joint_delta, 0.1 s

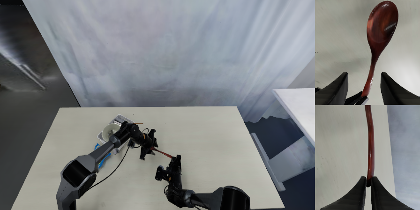R joints 66 87 -24 -92 55 64, 266 -155 128, 88 -9 -47, 45 -21 87, 5. L joints -35 114 -92 -31 61 -90, 313 -51 153, -4 -46 -89, 92 -36 15, 37. Camera -68 -34 955, 66 -4 -75, -3 -100 3

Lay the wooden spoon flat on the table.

R500500500501500499495 L489512481495494497499
